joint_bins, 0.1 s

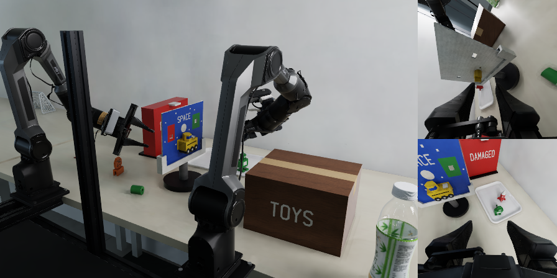R joints -3 109 -74 55 56 -103, 419 -170 172, 30 68 -67, 93 -37 5, 77. L joints -3 89 -18 70 -58 45, 249 106 157, 44 -83 -34, -44 13 -89, 44. Camera -507 -614 491, 79 52 -31, 55 -84 0

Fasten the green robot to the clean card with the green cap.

129 137 119 126 129 129 195 128 124 131 130 130 121 115
